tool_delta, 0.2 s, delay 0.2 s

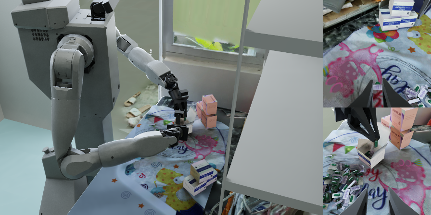R 91 1137 1472, 22 44 87, 97 0 -24, 25. L 120 1160 1621, 36 50 -79, -90 -5 -44, 12. Camera 1311, 0 56 83, 100 0 0

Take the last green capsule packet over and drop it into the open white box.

R500500497500500500501 L477493485529494479488
